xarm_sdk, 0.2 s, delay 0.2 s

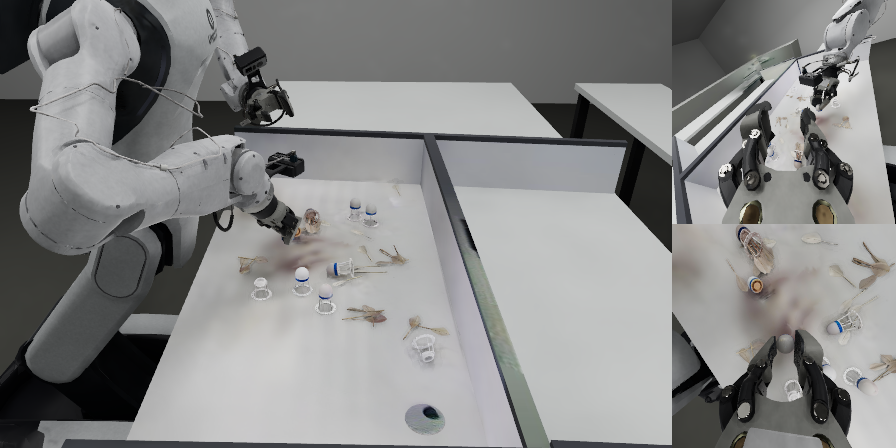R 267 -85 84, 32 54 -78, 86 -50 0, 24. L 231 138 263, 45 -89 6, -82 -44 -36, 39. Camera 383 -1096 653, -2 88 -48, 100 2 0
right.set_servo_cartesian([267.4, -85.1, 83.6, 179.7, -38.7, 60.0])
right.set_gripper_position(166)
left.set_servo_cartesian([231.4, 138.1, 263.1, -80.3, -68.8, -162.1])
left.set_gripper_position(273)

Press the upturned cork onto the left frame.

right.set_servo_cartesian([242.0, -147.4, 85.3, 179.8, -38.0, 63.4])
right.set_gripper_position(0)
left.set_servo_cartesian([231.7, 138.1, 263.0, -80.3, -68.8, -162.1])
left.set_gripper_position(280)
